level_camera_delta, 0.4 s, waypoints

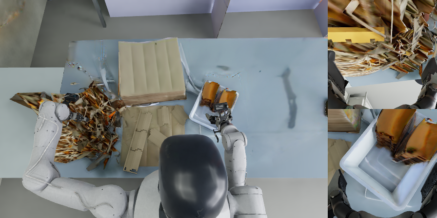R 291 1126 384, -14 59 80, 98 -1 18, 121. L -508 1136 354, 3 99 16, 99 0 -17, 119. Camera 1338, -1 94 34, 100 1 0

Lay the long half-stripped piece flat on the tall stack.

L620522415496504501489
